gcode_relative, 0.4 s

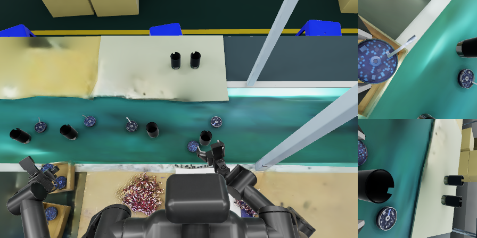R 407 -94 103, 83 26 -50, 31 -95 1, 100. L 254 698 92, 39 33 -86, 64 -77 -1, 61. Camera 45 30 1313, 38 2 -92, 1 -100 -2

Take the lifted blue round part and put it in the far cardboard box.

T1 G91 G1 X1.8 Y-4.2 Z-0.4 A0.0 B0.2 C-0.8 S100.2
T2 G91 G1 X-0.9 Y6.5 Z-0.6 A-0.6 B0.1 C2.1 S44.8
